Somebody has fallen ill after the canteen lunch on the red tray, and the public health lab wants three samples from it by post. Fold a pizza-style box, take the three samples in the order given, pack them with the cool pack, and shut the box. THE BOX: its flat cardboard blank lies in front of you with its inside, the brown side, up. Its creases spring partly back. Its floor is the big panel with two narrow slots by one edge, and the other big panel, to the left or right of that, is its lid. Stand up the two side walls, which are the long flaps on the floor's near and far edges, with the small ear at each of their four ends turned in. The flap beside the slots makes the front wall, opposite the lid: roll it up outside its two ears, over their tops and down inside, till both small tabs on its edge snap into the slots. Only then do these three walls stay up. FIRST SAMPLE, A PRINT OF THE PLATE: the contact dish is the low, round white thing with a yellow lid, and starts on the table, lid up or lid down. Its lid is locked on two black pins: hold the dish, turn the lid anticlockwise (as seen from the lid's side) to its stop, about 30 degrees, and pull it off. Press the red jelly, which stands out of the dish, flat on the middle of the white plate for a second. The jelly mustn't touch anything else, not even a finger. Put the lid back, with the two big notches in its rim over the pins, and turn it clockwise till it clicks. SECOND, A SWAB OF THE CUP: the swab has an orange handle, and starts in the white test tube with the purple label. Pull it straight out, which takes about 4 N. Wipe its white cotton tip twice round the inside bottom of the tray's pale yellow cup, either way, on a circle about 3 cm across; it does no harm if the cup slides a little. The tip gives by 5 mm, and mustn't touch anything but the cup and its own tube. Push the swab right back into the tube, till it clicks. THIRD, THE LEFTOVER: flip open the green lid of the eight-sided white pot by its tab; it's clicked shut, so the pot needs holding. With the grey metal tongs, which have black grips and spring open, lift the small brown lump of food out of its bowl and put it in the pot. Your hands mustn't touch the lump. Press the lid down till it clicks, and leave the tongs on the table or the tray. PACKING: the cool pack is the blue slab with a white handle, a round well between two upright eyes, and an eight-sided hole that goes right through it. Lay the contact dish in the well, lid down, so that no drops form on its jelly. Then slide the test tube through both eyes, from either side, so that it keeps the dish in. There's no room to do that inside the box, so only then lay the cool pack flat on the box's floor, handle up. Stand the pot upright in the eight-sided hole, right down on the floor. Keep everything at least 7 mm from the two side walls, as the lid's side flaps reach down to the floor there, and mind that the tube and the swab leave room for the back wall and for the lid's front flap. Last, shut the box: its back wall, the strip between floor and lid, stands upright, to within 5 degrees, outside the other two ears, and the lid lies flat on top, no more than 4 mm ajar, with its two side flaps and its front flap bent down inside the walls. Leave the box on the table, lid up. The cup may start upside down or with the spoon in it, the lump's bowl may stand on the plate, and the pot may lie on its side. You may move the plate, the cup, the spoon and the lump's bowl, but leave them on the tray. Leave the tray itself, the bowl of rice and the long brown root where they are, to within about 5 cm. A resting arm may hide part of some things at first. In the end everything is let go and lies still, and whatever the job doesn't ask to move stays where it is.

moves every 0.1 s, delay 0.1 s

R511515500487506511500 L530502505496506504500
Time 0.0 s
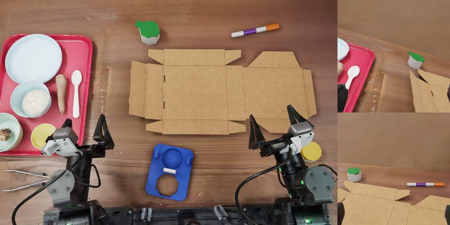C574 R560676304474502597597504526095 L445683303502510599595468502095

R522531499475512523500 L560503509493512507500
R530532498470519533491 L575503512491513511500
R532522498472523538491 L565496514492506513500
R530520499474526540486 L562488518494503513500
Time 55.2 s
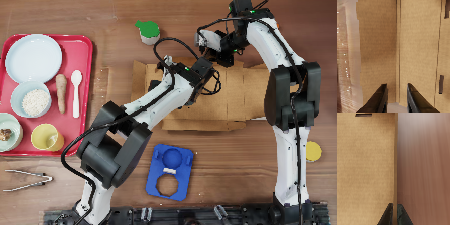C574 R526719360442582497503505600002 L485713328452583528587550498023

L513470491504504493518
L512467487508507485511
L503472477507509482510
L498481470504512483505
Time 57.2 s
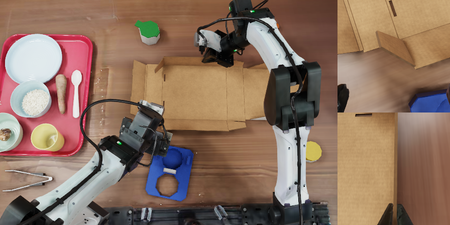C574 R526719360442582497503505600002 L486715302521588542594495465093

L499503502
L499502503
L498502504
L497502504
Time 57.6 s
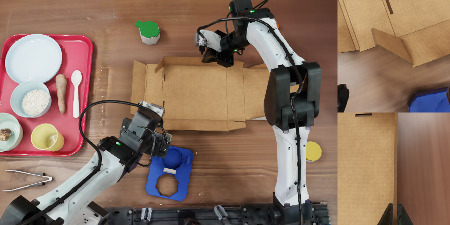C574 R526719360442582497503505600002 L486716302522588541593493464093

L497502503
L498503501
L499503500
L499503499
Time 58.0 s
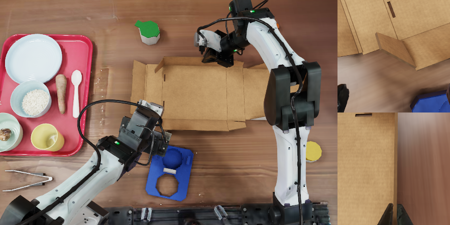C574 R526719360442582497503505600002 L485716302522588542593494464093

L499502499
hold
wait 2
L494484501497497494500
L488467501494494488500
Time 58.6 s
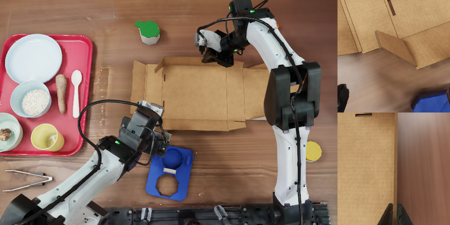C574 R526719360442582497503505600002 L485716302522589541593494464093

L487459510493492482488
L495452525497493477488
L494469533496494477481
L493485534495496478486
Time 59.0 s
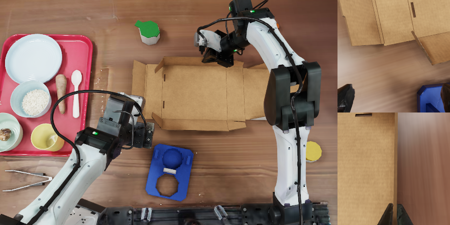C574 R526719360442582497503505600002 L476709305529589535595478479079

L498493525495499483493
L499495528497500483487
L498493533499499484487
L495495536499498485493
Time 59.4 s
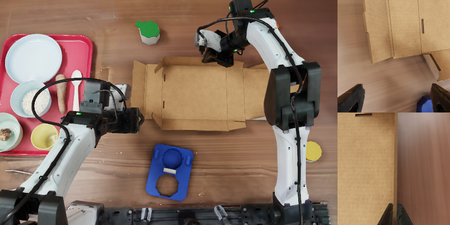C574 R526719360442582497503505600002 L472711312541587529591461489060

L500492525501500489500
L501491524502501490486
L500490523502500491487
L498492524502499491494
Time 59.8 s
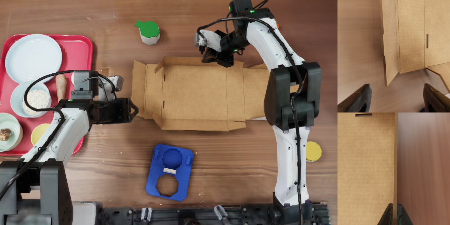C574 R526719360442582497503505600002 L469714318549583526587450495044

L499492522502499492500
L500491520503500494500
L500491519503500494500
L499491519503500495500
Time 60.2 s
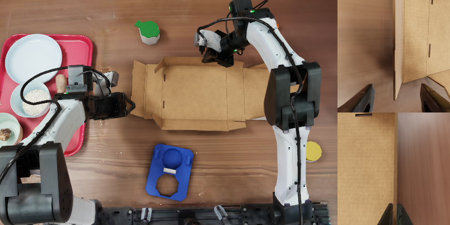C574 R526719360442582497503505600002 L468715321553581526584446498044

L499491519503500495500
L499491519503500495500
L500490516503500496500
L501490513503501497486
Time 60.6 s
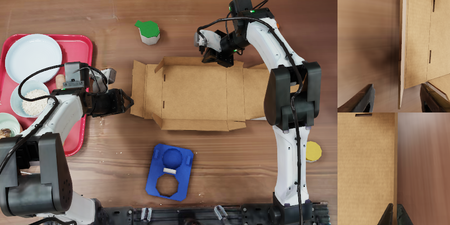C574 R526719360442582497503505600002 L466716324555580526582443500044

L503489511503501498486
L502489511503501498493
L502490510503501498500
L502490510503501498500
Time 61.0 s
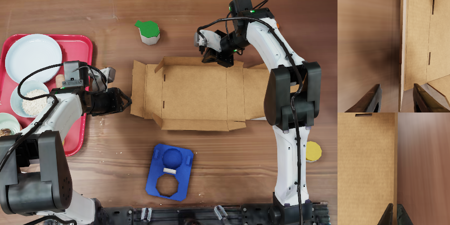C574 R526719360442582497503505600002 L466715325556579526582443500030

L502493507
L502496503
hold
hold
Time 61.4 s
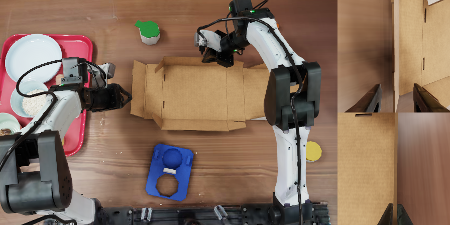C574 R526719360442582497503505600002 L467713327557577528581441498030

hold
hold
L504506503500500502500
L508511507
L510516510500500504500
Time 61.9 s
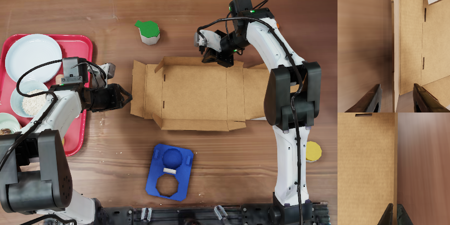C574 R526719360442582497503505600002 L467714327557577528581441497030

L512517511500499506500
L509514509500498505500
L505511507500497504500
L502510506499497503500
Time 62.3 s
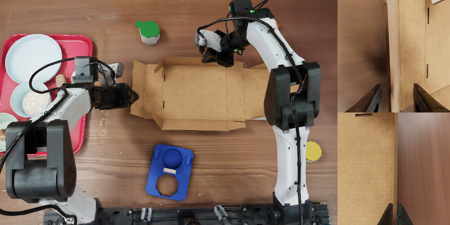C574 R526719360442582497503505600002 L471718330556578527582443495030

L503510505499497503500
L502507504500498503500
L501504503500498502500
L499502503500498502500
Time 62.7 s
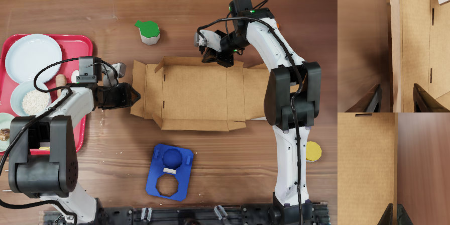C574 R526719360442582497503505600002 L472721330555579526582444496030

L499502503500498502500
L502498503500498502482
L505494503501498502482
L504494502501498502479
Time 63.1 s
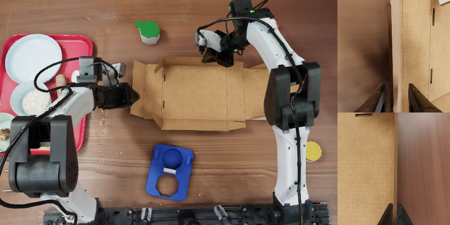C574 R526719360442582497503505600002 L472721331555579526583444496017

L502495502501498502487
L500494503
L499495503502498502500
L499495503502498502500
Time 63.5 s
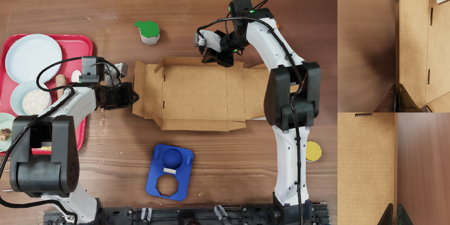C574 R526720360442582497503505600002 L474721330555579526582444497002

L501492503502498510499
L503490503502498518499
L505488503503498523499
L505489503503498524499
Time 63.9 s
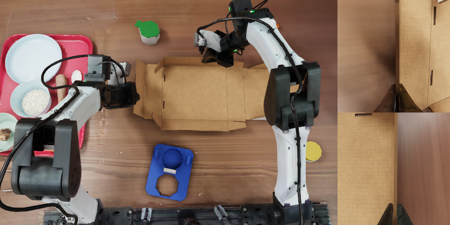C574 R526720360442582497503505600002 L474720330545585526589454497002

L505490503503498524499
L506490503503498524499
L506490503503498525499
L506490503503499525499
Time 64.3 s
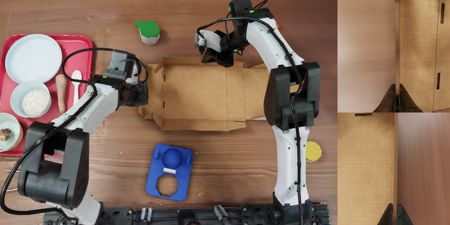C574 R526720360442582497503505600002 L477718330521594527598479497002

L506492504503499525499
L505496504503499525499
L504500504502499526499
L504501504502499527499
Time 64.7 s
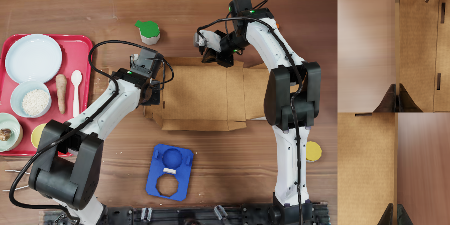C574 R526720360442582497502505600002 L480715330493596528600508497002

L505502504502499527499
L505503504503499526499
L503503504503499518499
L503503503503500518499
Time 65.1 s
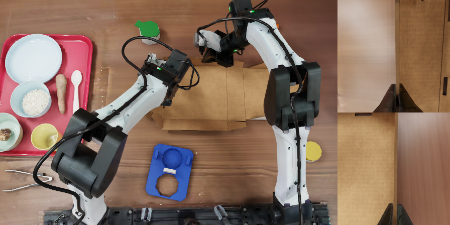C574 R526720360442582497502505600002 L482714330471591528595531497002

L504502503502500520499
L502502503502500517499
L502504503502500519499
L503503503501500521499
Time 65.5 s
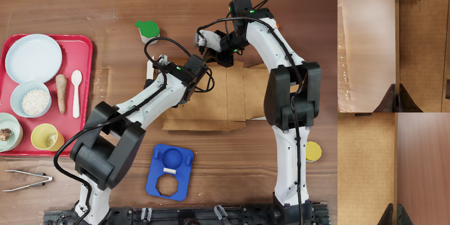C574 R526720360442582497502505600002 L484714330455585529588547497002

L503504503502500517499
L500504503503500510499
L499503503502500505499
L498503503501500504499
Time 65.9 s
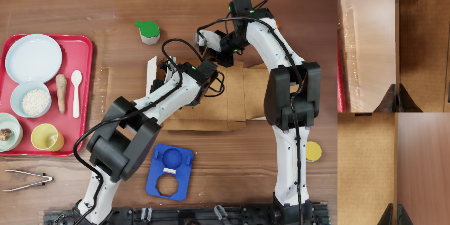C574 R526720360442582497502505600002 L485714330444578529581559497002

L498503503501500504499
L498503502501500504499
L498503502501500503499
L498502502
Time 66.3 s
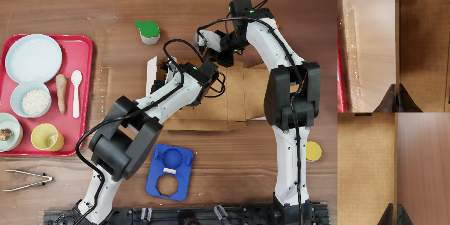C574 R526720360442582497503505600002 L485715330442577529579561497002

L499500502
L499500502
L499499502
hold
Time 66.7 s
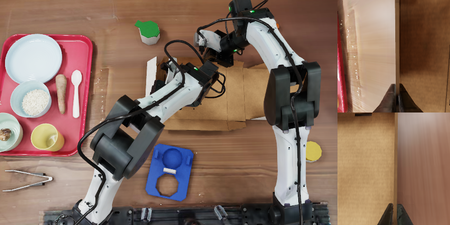C574 R526720360442582497503505600002 L484715330441576529579562497002

hold
L497499501501500492499
L495499502501500484499
L499493497500501485519
L504482493499500488519
L511472487498500493528
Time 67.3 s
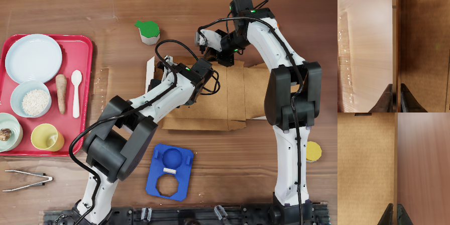C574 R526720361443582498503504600002 L484716332448580531584555499013

L516468481497501495516
L516465476500504488517
L515464470502507481510
L504470461501510478510
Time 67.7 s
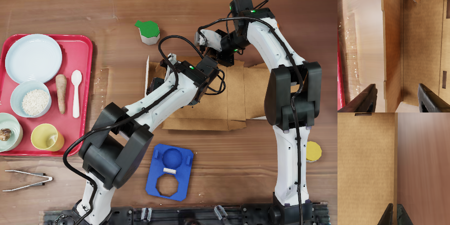C574 R526720361443582498503504600002 L487707329452582533586551497042

L499483454498513479506
L496499448494515481515
L496508445493517481512
L496516448494518481518
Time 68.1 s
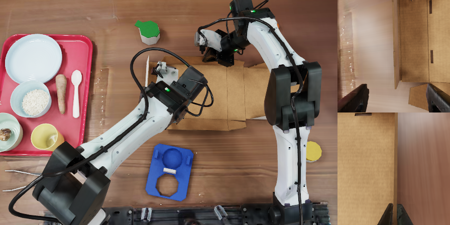C574 R526720361443582498503504600002 L486699319474587543595532493058

L497521450494518481513
L498528458494518482518
L499531465493517484512
L499529471493515487506
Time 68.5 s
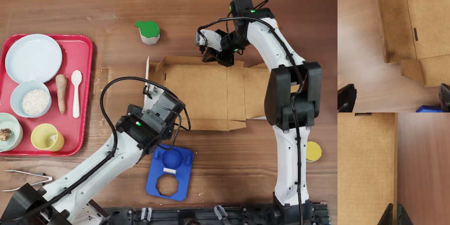C574 R526720361443582498503505600002 L485703309497588548597514481081

L501526475493514490510
L503523479494512491510
L503521482495511492505
L502519482495510492500
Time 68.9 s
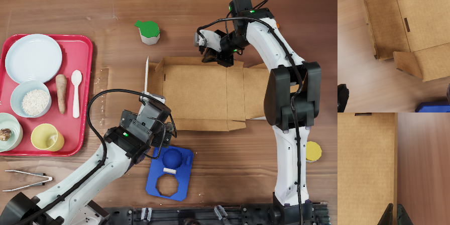C574 R526720361443582498503505600002 L485709307509588546596505473094

L502517483495509493500
L502516483496509493500
L503515483496508493500
L502515482496508494500
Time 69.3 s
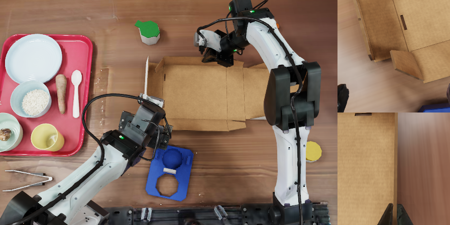C574 R526720361443582498503505600002 L484713307514587546595501469094

L502512484496507495500
L502509484496507496500
L502508485496506496500
L501508485496505496500
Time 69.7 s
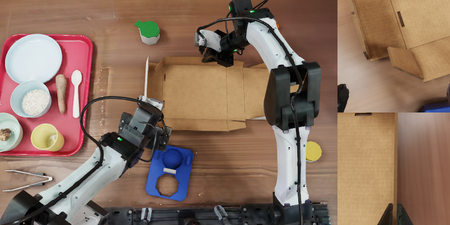C574 R526720361443582498503505600002 L485714306517587546594498467094

L501507485496505497500
L501507485496505497500
L502505488497504497500
L502503492498503498500
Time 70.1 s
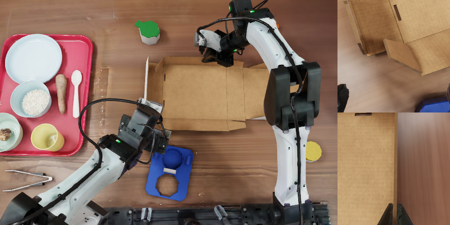C574 R526720361443582498503505600002 L485716304520588544594496465094

L501501496
hold
hold
hold
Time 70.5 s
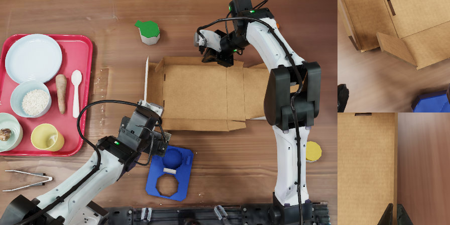C574 R526720361443582498503505600002 L485716302523588542593494463094

hold
L500510500
L500519501500499502500
L500527501500499504500
L499533499499499505500
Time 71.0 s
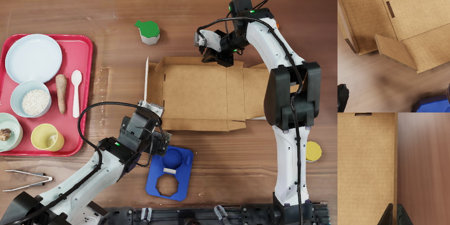C574 R526720361443582498503505600002 L486718303524587544593494463094

L498522507497499501500
L498511514496499496500
L500501522496500491500
L506494528497502488500
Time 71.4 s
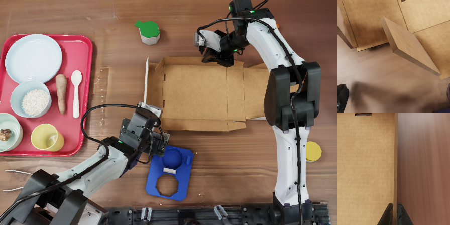C574 R526720361443582498503505600002 L484726304522589541593492465094

L511492531499503489500
L514493530500503491500
L513494531500502493500
L512495532500501494500
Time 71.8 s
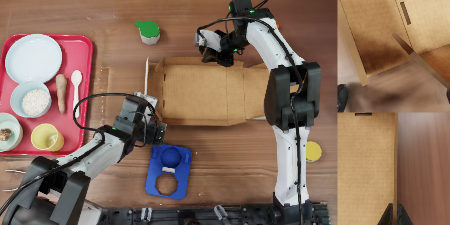C574 R526720361443582498503505600002 L485725312532587537592482464094

L514496525500500495500
L517497518501500496500
L516494512502500500500
L515491511503499505500
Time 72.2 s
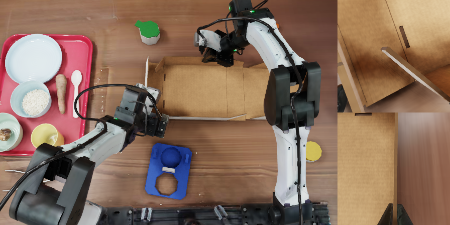C574 R526720361443582498503505600002 L487724316535586537591479464094

L515487511504499508500
L512485512505497510500
L513483514507497510500
L515481515508497509500
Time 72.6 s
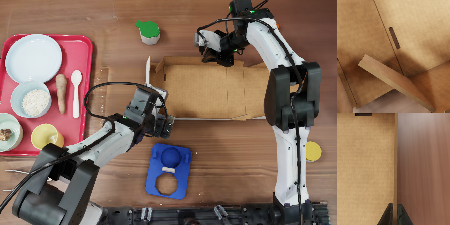C574 R526720361443582498502504600002 L489724315527589536592488462094

L518480515508497508500
L521480515508497507500
L523482515508497505500
L524485514507497503500
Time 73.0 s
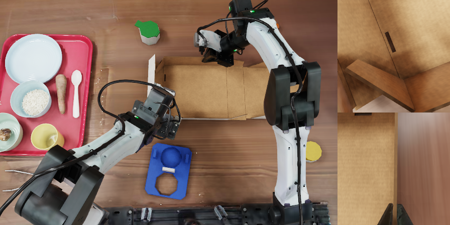C574 R526720361443582498502504600002 L492721315517590540592500462094

L525490512505498501500
L526493511504498499500
L529493510503499498500
L532493509502499497500
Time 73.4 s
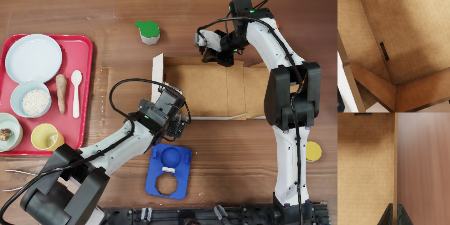C574 R526720361443582498502504600002 L495719316511589543593506463094

L528489507505499502500
L523486506508499509500
L516484505510499513500
L511485506512498515500
